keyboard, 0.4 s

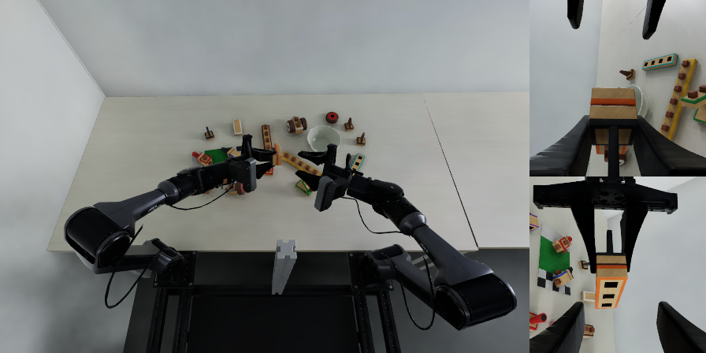R 99 650 394, -81 22 54, 8 -88 47, 53. L 13 675 430, 85 28 45, 1 83 -55, 30. Camera 934, 0 88 48, 100 0 0

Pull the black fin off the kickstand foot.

R> a3 f4 s2 k1 q1 l1 x1 L> d2 r1 s6 i2 e2 x30
